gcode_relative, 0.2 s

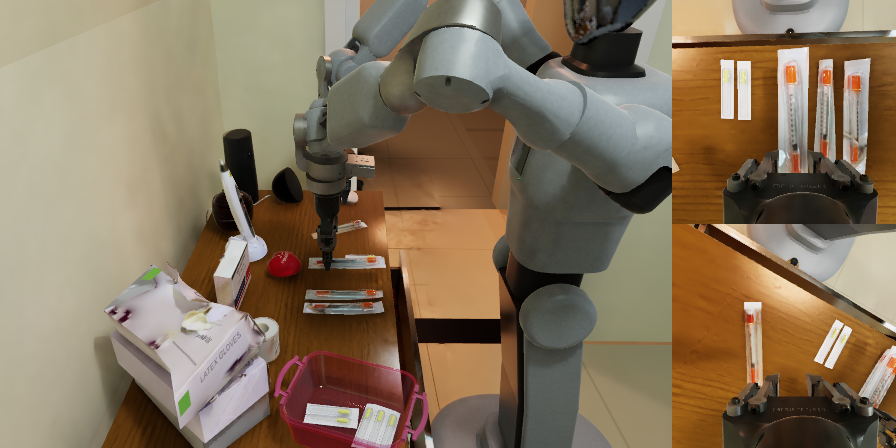R 428 -172 103, 0 35 -94, -41 86 32, 31. L 456 16 56, -1 -5 -100, 3 100 -5, 33. Camera 429 884 665, 1 -86 -51, -100 -1 0

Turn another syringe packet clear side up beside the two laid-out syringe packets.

T1 G91 G1 X6.0 Y-14.4 Z-13.7 A-10.7 B-0.2 C0.5 S25.9
T2 G91 G1 X1.4 Y0.3 Z-27.2 A0.7 B0.0 C0.4 S0.0
